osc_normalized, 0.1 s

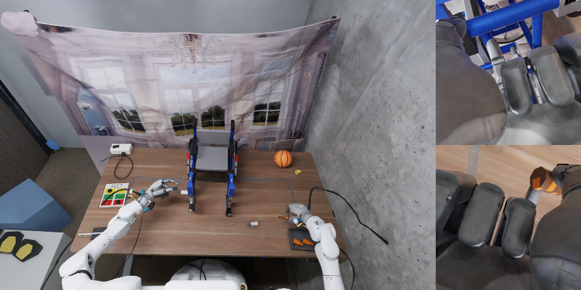R 435 -424 119, 0 6 -100, -95 33 2, 17, tips -52 -143 232, -49 -169 233, -25 -138 135, -4 -141 131, 14 -147 123. L 573 174 197, -5 -100 -2, 88 -4 -46, 31, tips -62 142 220, -61 183 221, -30 148 124, -9 149 120, 11 155 112. Camera -74 -9 1244, 67 -3 -74, -1 -100 3

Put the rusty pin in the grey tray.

[-0.070, -0.156, -0.036, -0.076, 0.070, -0.065, 1.00, 0.000, 0.000, 0.000, 0.000, 0.000, 0.000, 0.000, 0.000, 0.000, 0.000, 0.000, 0.000, 0.000, 0.000, 0.000, 0.000, 0.000, 0.000, 0.000, 0.000, 0.000, 0.30, 0.000, 0.000, 0.000, 0.000, 0.000, 0.000, 0.000, 0.000, 0.000, 0.000, 0.000, 0.000, 0.000, 0.000, 0.000]
